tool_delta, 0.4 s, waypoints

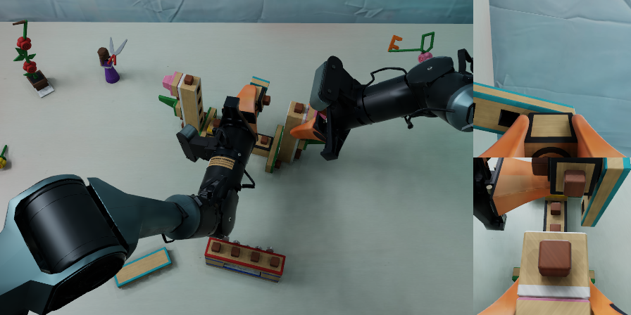R 126 583 388, -68 71 18, 27 1 96, 32. L 34 562 421, 28 0 96, -14 -99 4, 31. Camera 706, 2 88 48, 100 -2 0

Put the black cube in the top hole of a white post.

R500500500500500500468 L486500493498501511469
